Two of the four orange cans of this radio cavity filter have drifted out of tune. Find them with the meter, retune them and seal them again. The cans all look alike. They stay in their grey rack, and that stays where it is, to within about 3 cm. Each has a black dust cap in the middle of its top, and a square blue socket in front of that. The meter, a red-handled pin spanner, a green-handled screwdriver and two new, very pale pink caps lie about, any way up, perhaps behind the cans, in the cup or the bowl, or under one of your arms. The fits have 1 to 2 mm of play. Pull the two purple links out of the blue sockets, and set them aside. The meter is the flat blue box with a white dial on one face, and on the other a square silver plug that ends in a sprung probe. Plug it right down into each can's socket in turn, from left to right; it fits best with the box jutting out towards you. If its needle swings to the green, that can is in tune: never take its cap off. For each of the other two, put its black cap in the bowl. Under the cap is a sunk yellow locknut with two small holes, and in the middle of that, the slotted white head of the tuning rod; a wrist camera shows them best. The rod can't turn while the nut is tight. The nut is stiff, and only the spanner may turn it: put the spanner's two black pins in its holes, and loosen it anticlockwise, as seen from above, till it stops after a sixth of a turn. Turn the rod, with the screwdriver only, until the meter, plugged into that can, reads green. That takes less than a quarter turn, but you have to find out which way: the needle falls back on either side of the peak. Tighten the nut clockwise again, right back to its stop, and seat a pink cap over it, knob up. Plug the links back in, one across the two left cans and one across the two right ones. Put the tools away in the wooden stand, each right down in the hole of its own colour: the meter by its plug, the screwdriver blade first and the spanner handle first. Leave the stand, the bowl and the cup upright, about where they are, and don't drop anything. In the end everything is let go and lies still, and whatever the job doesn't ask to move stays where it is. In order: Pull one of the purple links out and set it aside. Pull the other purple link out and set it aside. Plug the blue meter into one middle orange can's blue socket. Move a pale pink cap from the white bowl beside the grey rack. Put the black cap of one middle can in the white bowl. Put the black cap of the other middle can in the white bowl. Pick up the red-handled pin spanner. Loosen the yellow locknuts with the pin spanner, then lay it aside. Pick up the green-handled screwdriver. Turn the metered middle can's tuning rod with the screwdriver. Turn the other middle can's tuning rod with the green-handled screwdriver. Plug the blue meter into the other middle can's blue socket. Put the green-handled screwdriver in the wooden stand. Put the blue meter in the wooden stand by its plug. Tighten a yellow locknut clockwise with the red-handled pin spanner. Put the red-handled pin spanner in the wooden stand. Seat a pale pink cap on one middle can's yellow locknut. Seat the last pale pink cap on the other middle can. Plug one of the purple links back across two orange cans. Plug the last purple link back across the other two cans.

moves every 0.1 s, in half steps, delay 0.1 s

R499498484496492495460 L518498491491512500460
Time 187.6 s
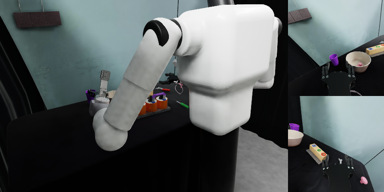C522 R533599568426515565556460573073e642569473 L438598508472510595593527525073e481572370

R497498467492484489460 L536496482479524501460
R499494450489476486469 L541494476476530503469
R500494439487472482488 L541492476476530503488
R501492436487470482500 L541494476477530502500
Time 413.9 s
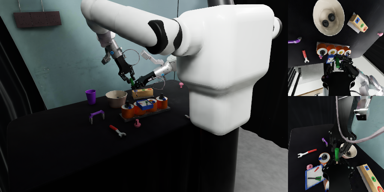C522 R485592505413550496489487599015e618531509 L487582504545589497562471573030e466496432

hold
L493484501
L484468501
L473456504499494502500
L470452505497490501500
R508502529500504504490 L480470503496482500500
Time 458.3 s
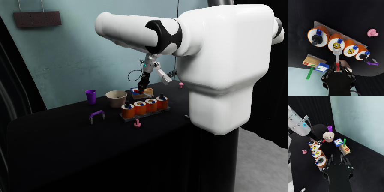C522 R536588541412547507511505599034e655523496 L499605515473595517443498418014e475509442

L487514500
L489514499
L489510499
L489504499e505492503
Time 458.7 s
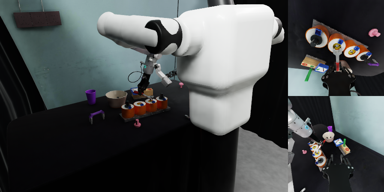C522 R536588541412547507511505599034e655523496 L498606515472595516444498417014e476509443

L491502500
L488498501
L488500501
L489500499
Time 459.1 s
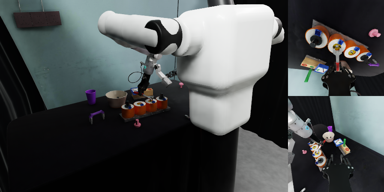C522 R536588541412547507511505599034e655523496 L498607515472595516444497417014e477508444

L492500498
L494500499
hold
hold
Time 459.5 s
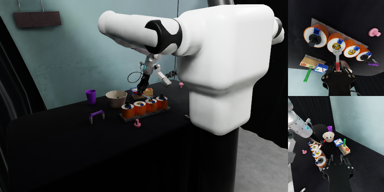C522 R536588541412547507511505599034e655523496 L497607515471594516444497417014e477508444

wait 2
L500502500502494496490
L500506500505490494490
L503506499503494495490
L506504496
L507506499
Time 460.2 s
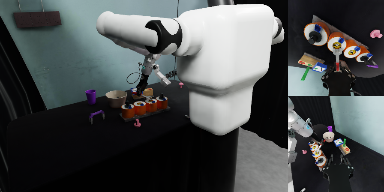C522 R536588541412547507511505599034e655523496 L496607515472595517448500414014e476509443

L504508500
L505514498
L506516501
L506514501
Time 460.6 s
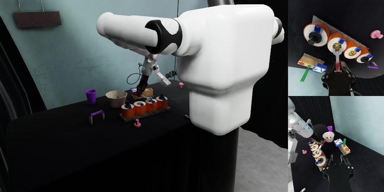C522 R536588541412547507511505599034e655523496 L496609515472595516449500414014e476509443

L504512500
L505510498
L506508496e504494502
L506506496
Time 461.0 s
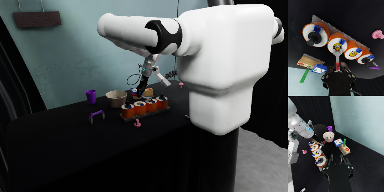C522 R536588541412547507511505599034e655523496 L496610515472595516449500414014e476510443

L505502498
L505502498
L505504498
L505502498
L503502499
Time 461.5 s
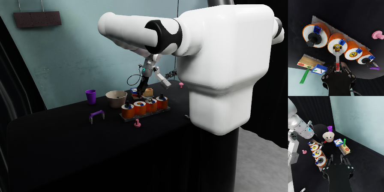C522 R536588541412547507511505599034e655523496 L497610515472595516448500414014e477509444

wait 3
L500494500
L500488500
L498482499503500504490
L497476501505500507490
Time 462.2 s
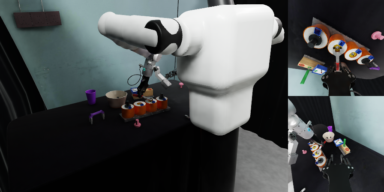C522 R536588541412547507511505599034e655523496 L498609515472595517448500415014e477509444

L495484502504500509490
L495492502504500511490
L498498499503500508490
hold
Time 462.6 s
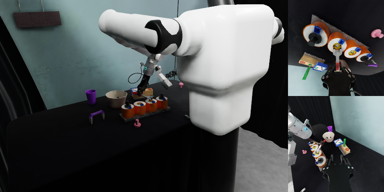C522 R536588541412547507511505599034e655523496 L497607515467593519448499415014e478507444

L497496501
L497496501
L497496501
hold
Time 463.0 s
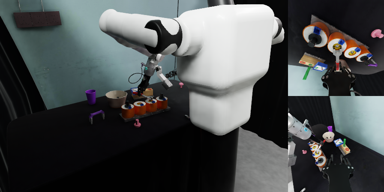C522 R536588541412547507511505599034e655523496 L497607515466592520448499415014e478507444

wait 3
L500502500
L502506501502500496490
L502510501
L501512498
L501514498
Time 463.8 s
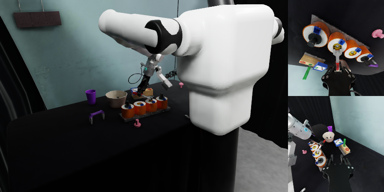C522 R536588541412547507511505599034e655523496 L497608515467592520448500415014e478507444

L500516500
L499512502
L499508502
L499506502
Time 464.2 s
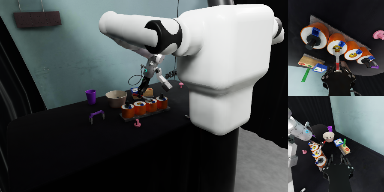C522 R536588541412547507511505599034e655523496 L497610515468592520448500415014e478509444

L500504500
hold
hold
L504502509500512500490
L509502513500524500490
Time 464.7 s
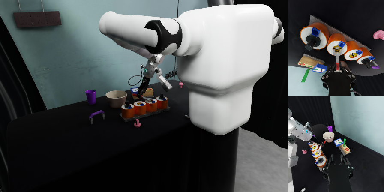C522 R536588541412547507511505599034e655523496 L497610515468592521447500416014e478509444

L512502517500532500490
L515500519500536500490
L518500518500538500490
L519500516500538500490e488506492
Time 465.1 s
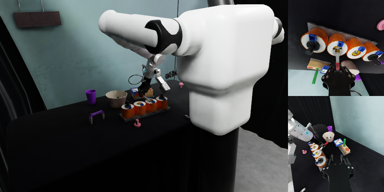C522 R536588541412547507511505599034e655523496 L500611519473592527428500430014e477508444

L520500514500538500490e485512490
L520500513501538498490
L521500511501538498490
L522500509500536500490
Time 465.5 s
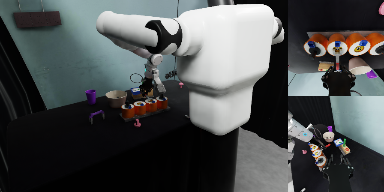C522 R536588541412547507511505599034e655523496 L505611522484592535410500457014e475508443

L523500507500538500490
L523500507500538500490e490510493
L522500505500536500490e488514492
L521502502499532497490
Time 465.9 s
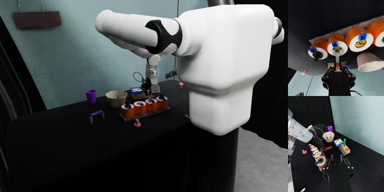C522 R536588541412547507511505599034e655523496 L510610523492592538402500481014e475508442

L513500500498522499490
L512500499498518499490
L513500500500520500490e493510496
L513500500500522500490e494514495
